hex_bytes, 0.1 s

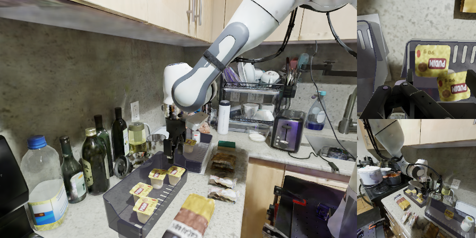R -8 364 641, 0 100 0, -43 0 -90, 73. Camera 487, 0 31 95, 100 -1 0

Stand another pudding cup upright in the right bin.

7E07F38428007E47DC2A1
